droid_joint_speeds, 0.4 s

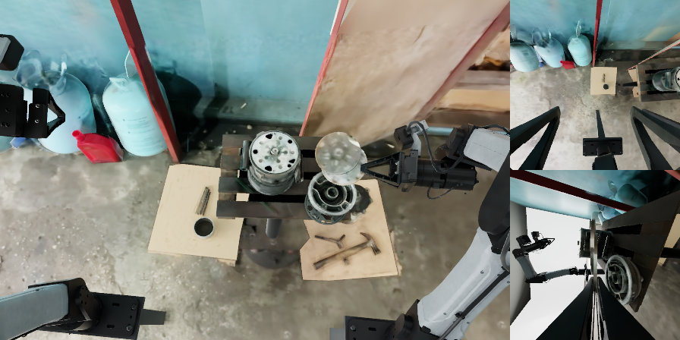R joints -16 122 72 -75 -74 -47, 328 -236 99, 11 97 -22, 16 -24 -96, 6. L joints 13 76 97 -83 7 12, 273 351 310, 48 -1 -88, -2 -100 0, 98. Camera 7 -26 760, 41 4 -91, 9 -100 0

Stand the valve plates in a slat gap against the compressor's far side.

[0.06, 0.04, 0.33, 0.05, 0.17, -0.33, 1.00, 0.00, 0.00, 0.00, 0.00, 0.00, 0.00, 0.00]
